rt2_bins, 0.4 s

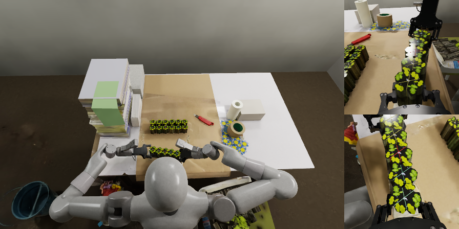R 313 -48 138, 21 68 -71, 96 -29 1, 42. L 343 112 138, 13 -94 -31, -99 -13 -1, 41. Camera -98 -3 1229, 55 -1 -83, -1 -100 0

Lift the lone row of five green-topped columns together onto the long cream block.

0 128 126 126 128 127 129 0 128 130 128 128 128 129 0
